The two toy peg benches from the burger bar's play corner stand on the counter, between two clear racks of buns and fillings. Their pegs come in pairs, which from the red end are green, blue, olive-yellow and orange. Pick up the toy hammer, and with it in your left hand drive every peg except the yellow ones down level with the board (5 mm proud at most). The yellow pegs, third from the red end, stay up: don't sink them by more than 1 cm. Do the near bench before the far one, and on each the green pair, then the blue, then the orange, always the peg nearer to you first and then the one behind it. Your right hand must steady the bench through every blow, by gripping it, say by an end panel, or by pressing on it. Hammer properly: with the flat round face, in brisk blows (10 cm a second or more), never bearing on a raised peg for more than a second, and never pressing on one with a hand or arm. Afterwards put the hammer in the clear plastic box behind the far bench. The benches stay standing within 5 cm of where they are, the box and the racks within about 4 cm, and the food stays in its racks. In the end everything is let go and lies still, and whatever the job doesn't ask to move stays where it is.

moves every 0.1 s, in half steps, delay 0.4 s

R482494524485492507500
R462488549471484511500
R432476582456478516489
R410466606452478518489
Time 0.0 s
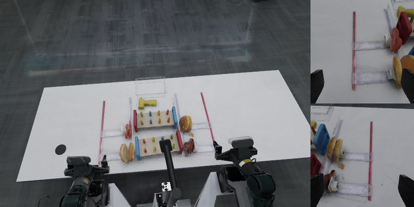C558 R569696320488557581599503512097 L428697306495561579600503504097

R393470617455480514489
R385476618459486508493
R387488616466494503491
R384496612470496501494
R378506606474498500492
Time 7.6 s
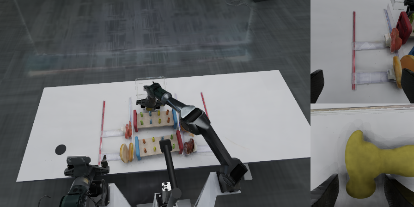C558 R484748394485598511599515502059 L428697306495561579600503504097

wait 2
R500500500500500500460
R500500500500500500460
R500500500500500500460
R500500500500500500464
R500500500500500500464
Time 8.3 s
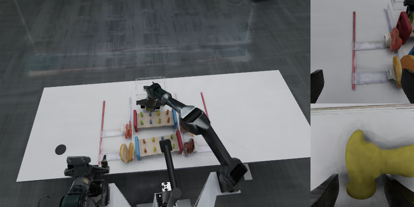C558 R484749394484598512599515502051 L428697306495561579600503504097

R500500500500500500464
R506470497502500502490 L511498511493494483500
R511440493 L522496520485490469500
R515410491513486507490 L539492536475480446490
R515384493523472510490 L554482549470474431490
R515392507543448512490 L565480558467468425488
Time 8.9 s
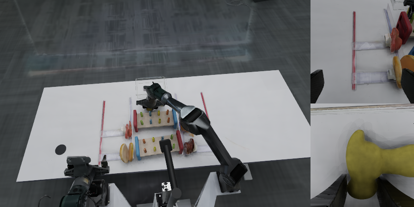C558 R484749393485598511599515502037 L428697306495561579600503504097

R514404523559432513490 L571478563463464422492
R520420528571424510490 L576478567461462422490
R526426528578426507490 L578478569459456424493
R531428513584430500490 L582480572456454428489
R532428501587432496490 L586480574456452430492
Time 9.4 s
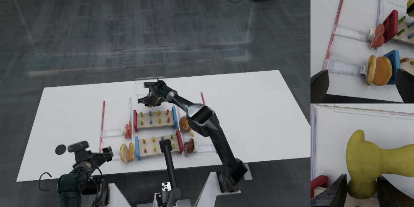C558 R486733391477595521596518522037 L437696313511576564592468523082

R535428485591438488490 L590480576454452430489
R538428475594446482490 L594478577454452432492
R531432471588458482490 L595478579452450433490
R524442478570472482490 L565484554466466455494
R527438470574474477490 L567484554466466455500
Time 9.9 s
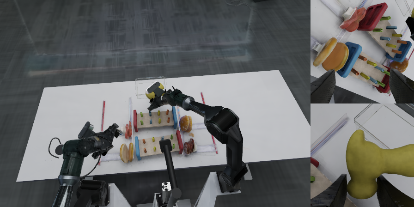C558 R493722391457577547568493573037 L453693327535582545554443562065

R538434457583478471490 L579482563460462452500
R543426444594478464490 L596478577451454443500
R544422436600482457490 L599476581445450439500
R546420434600488455490 L599476581445450439500
R543426442588494460490 L586478570452456448500
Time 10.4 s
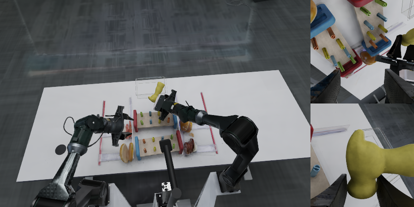C558 R500713384449553568541445573037 L468692340554577533512454588054

R539434449573498466490 L575480561458464456500
R525452472546502482490 L547486538474478474500
R515468489525502492490 L524490518487490487500
R508480501510504501490 L511494507495496493500
R506486503504502502490 L508496505
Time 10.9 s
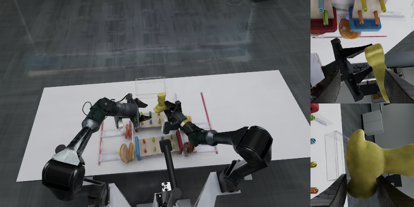C558 R508702369448519583507404527037 L487689355571565529469491595054

R506486503 L508496505
R506488505 L506496505
R504492502 L506496503
R502496502
R502496502
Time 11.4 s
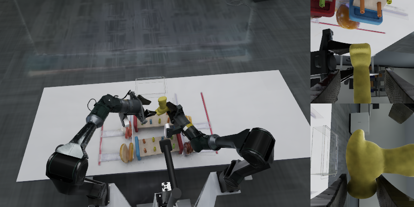C558 R510698367448511585501401513037 L491688358573561529462501593054

R502496502
hold
hold
hold
hold
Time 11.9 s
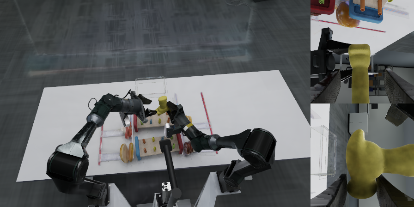C558 R510697367448510585501401513037 L491687359574561529462502592054

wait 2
L514518501500498498500
L528534502501496494500
L539544510501496494500
L541548516
L535540515
L529534513
L515520507
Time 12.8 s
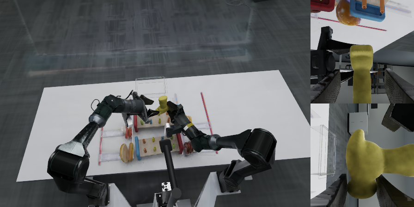C558 R510697367448510585502401513037 L495689359575559530461504592054

L506510505
L500504502
hold
hold
hold
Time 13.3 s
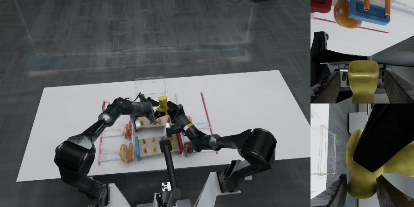C558 R510697367448510585502401513037 L501696361575558530460505592054

hold
hold
hold
L498502498500500502460
L498502498500500502460
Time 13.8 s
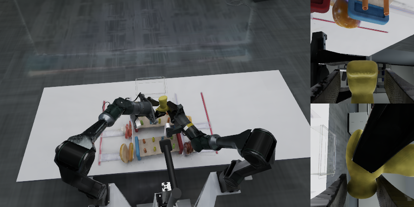C558 R510697367448510585502401513037 L502696361575558530460504592054

L498502500500500500462
L498502500500500502465
L498502500500500502465
L498502500500500500465
R500500500500500500517
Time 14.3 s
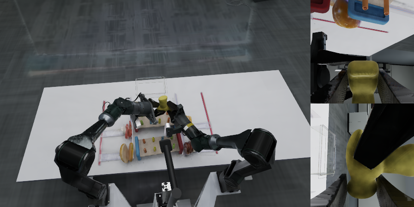C558 R510697367448510585502401512037 L502696361575558530460503592037

R500500500500500500517
R500500500500500500514
hold
hold
hold
hold
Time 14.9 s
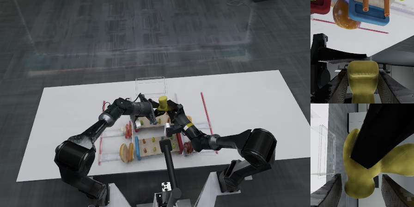C558 R510696367448510585502401512052 L501697361575559530460504592037

R517500471
R533498443
R540502435478502520500 L501500492505508507490
R539506445456504544500 L499504486513518515490
R529516466434508562500 L492508473522530526490
R520530480421510571500 L489508465531542533490
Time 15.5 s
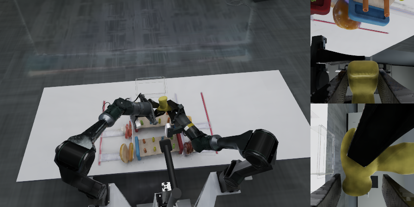C558 R510696366448509585502401512052 L501697361575559530461503592037

R515540491415516573506 L488506457535550535490
R512540499415522573506 L486504455537556537490
R511538507415528573505 L484504454539558538490
R511538507415530573500 L484504454539558538490
R510538505415532573500 L488506455539558538490
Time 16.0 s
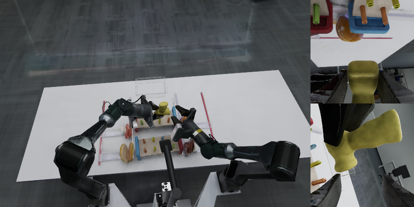C558 R518695357448519583537417541054 L499700358570567526476488596037

R508538503415534571500 L490508457539558538490
R506538501416536569505 L496508457539558538490
R504536498416540569505 L500510460537558539490
R502536496416542567500 L507510463537556539490
R503536494416542565500 L513510465537556537490
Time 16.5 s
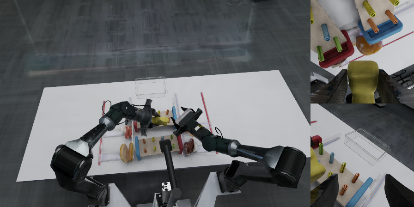C558 R521702358451540577577478560060 L496703349560578518521463591037

R501536492414544563500 L523504470539558536490
R499534490414544561500 L529502472539558536490
R495532488412546558506 L536502477539556536490
R497532484411546554506 L542506478539556538490
R498532482411546552500 L546510478537554537490
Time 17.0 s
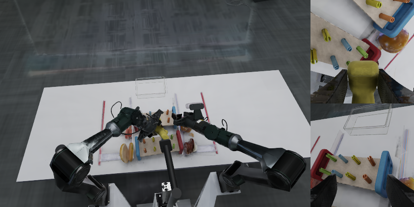C558 R523707359450557565585545526064 L498707339543589515565457563037

R496530480411546552500 L548508478537554537490
R494528479409548550500 L548506480537552535490
R492526479407548548500 L546506482537550535490
R490528477406550546500 L535504485531542531490
R488530475406548544500 L527502488526534526490
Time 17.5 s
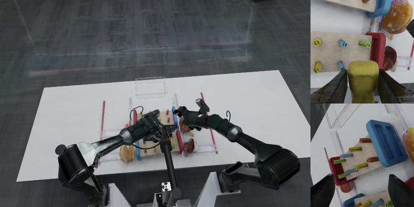C558 R523711358444569547557573462069 L506709333529593524593467517037

R488530477414542537500 L514498497517520516490
R488528479425536531500 L506496503509510507490
R489518485452522520500 L501494506506504503490
R491510487473510512500 L502494504
R493504491487502507500 L502494504
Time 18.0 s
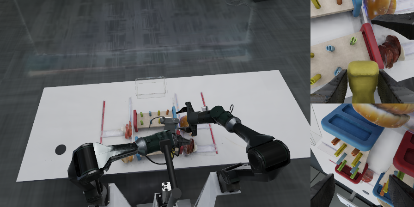C558 R523716356436572526513543411069 L514711328519592535597487482037

R493502491491500505500 L502494504
R493502491494498503500 L502496502
R495502491494498503500 L502496502
R495502493494498503500
R496502496
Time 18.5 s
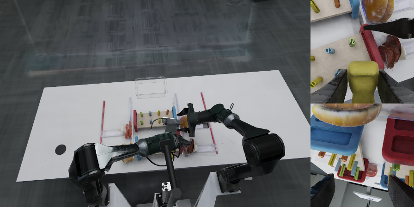C558 R522719355432571518497522402069 L514711328518591536597489479037

hold
hold
hold
hold
R500514500
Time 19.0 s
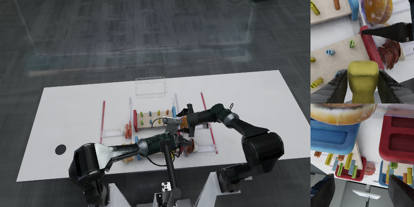C558 R522719354431570515497519402069 L514711329518591537597490478037

R500528500
R500534500 L500500500500498500490
R502536500
R510534501
R514532501 L498500500502498500490
R518530500
R518528500
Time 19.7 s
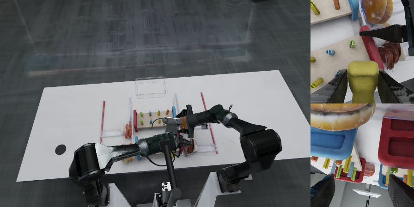C558 R521721354430570514497517402069 L514711329518591537597490478037

R518528498
R516528497503500492500
R516526495501500492500
R516526495501498490500
R516526495501498490500
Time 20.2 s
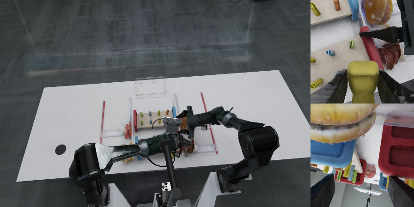C558 R522725354428567515496518402070 L515710329518591538597490478037

R516526495501498490500
R514524497501500490500
R514524495501500490500
R514524497501500490500
R514524497501500490500
R514524495501500490500
R514526495501500490500 L490576497
R514524497501500490500 L483652492
R514524495501498490500 L489640493
R514524495501500490500 L498594496
R514524497501500490500 L500562498
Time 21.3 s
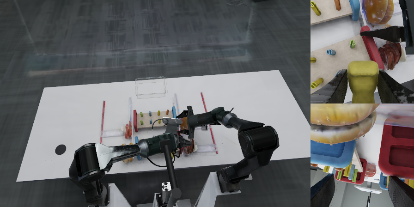C558 R522725354427567515496518402070 L514712329517591538597491479037

R514526497501500490500 L498558496
R514524497501500490500 L504460504497494506490
R514524495501498490500 L509362515499490508490
R514524495501500490500 L502374546517474510490
R514524497501500490500 L493412578536462507490
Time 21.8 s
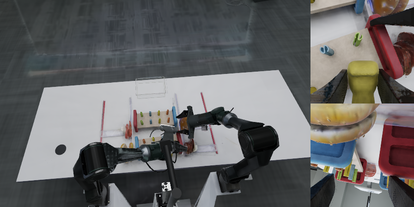C558 R522725354427567515496518402070 L513726329520589542597489478037

R514524497501500490500 L488544549526472502490
R514524495501500490500 L489646511510490501490
R514524495501500490500 L497642490
R514526497501500490500 L505596488494504497490
R514524497501500490500 L507564491494504497490
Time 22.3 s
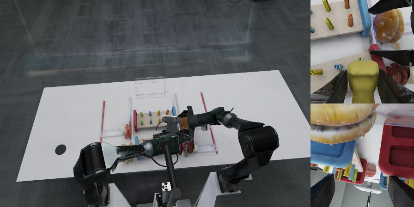C558 R522725354427567515496518402070 L513711336510586550599495489037

R514524495501498490500 L507558491494502499490
R514524495501500490500 L500458482490504499490
R514524497501500490500 L491360471488506499490
R514524497501498490500 L462376434482510496490
R514524495501500490500 L434416412485510491490
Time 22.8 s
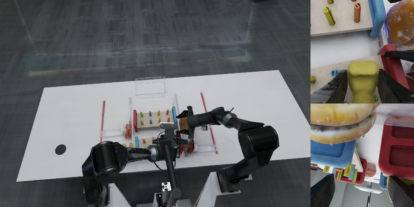C558 R522725354427567515496518402070 L511727339508581558600495494037

R514524495501500490500 L448476431489508493490
R514526495501500490500 L471502463492504497490
R514524497501500490500 L495500488
R514524497501498490500 L500496496
R514524495501498490500 L502496498
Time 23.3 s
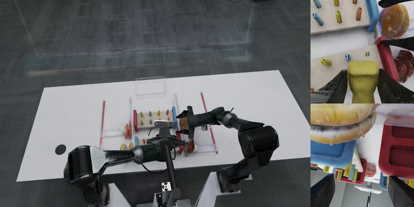C558 R522725354427567515496518402070 L505710329513585551599491489037

R514524495501500490500 L502496496
R514524497501500490500 L502498498
R514526497501500490500
R514524495501498490500
R514524495501498490500
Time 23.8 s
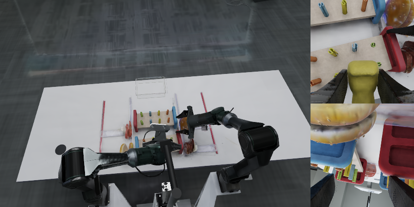C558 R522725354427567515496518402070 L503711326513586549599491489037

R514524497501500490500 L496574496
R514524497501500490500 L489648493498502500490
R514524495501500490500 L493640493
R514526495501498490500 L498594498
R514524495501498490500 L498562498
R514524497501500490500 L496554498496500504490
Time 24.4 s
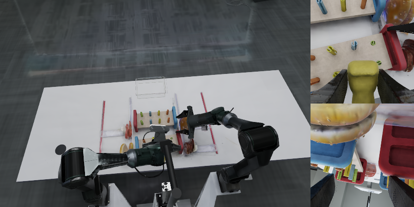C558 R522725354427567515496518402070 L502716326515586549599490488037

R514524497501500490500 L499458510495498508490
R514524495501498490500 L502364522493496511490
R514524497501500490500 L496374566495492516490
R514524497501500490500 L485418605498486518490
R514524495501498490500 L476554568499490514490
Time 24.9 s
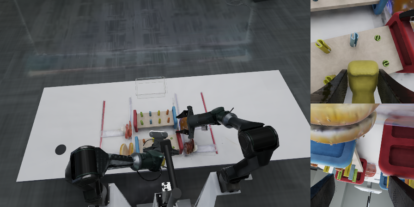C558 R522725354427567515496518402070 L503727326518584551598487487037

R514524495501500490500 L479654514499496510490
R514524497501500490500 L489648487
R514524495501498490500 L497598490
R514524495501498490500 L499566492
R514524497501500490500 L497558492496500504490
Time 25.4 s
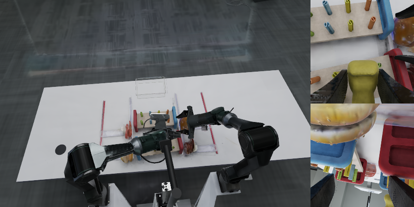C558 R522725354427567515496518402070 L502712339509586549600494493037

R514524497501500490500 L497460492493500505490
R514524495501498490500 L495364490491500507490
R514524495501498490500 L450378455491498511490
R514524495501500490500 L404422425495494512490
R514524497501500490500 L372484406499490514490
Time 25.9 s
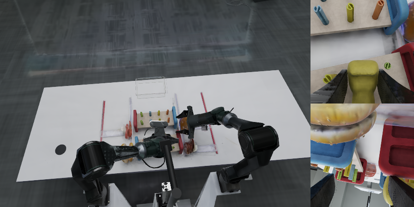C558 R522725354427567515496518402070 L501727339510585552599493493037

R514524497501498490500 L362510401499488516490
R514524495501498490500 L417578442501490510490
R514524495501500490500 L471642483502494504490
R514524497501500490500 L506626503
R514524495501498490500 L512584503
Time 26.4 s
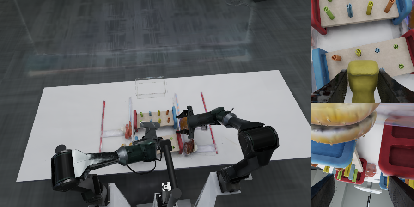C558 R522725354427567515496518402070 L488711326505587548600498494037

R514524495501498490500 L506552499
R514524497501500490500 L504546496
R514524497501500490500 L499456510
R514524495501498490500 L494364524493496505490
R514524495501498490500 L486376567493492505490
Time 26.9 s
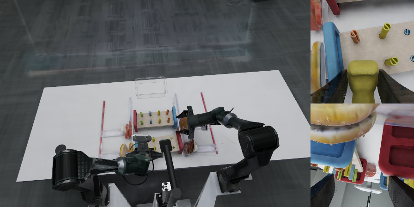C558 R522725354427567515496518402070 L481727322501586551600500498037

R514524497501500490500 L476422606497486506490
R514524497501500490500 L474550568499490506490
R514524495501498490500 L489642513
R514524495501498490500 L501636488
R514524497501500490500 L501590490
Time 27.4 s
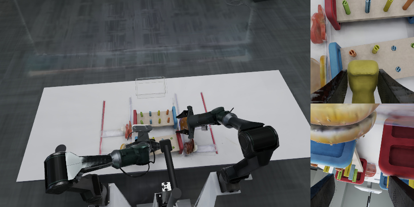C558 R522725354427567515496518402070 L482712329501587549600499501037

R514524497501500490500 L501560490
R514524495501498490500 L499552490496502504490
R514524495501498490500 L501454494494502503490
R514524495501500490500 L500364496491502505490
R514524495501500490500 L498376496491500505490
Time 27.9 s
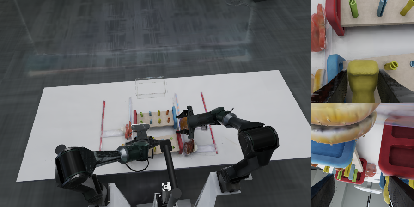C558 R522725354427567515496518402070 L479726335499586552600499504037

R514524495501498490500 L494424497495500506490
R514524495501498490500 L490482499497498506490
R514524495501500490500 L494496501
R514524497501500490500 L498496504
R514524495501498490500 L498496504
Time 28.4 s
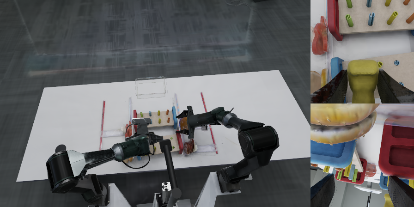C558 R522725354427567515496518402070 L482713335501587550600498502037

R514524495501498490500 L498496504
R514524495501500490500
R514524495501500490500
R514524495501498490500
R514524495501498490500
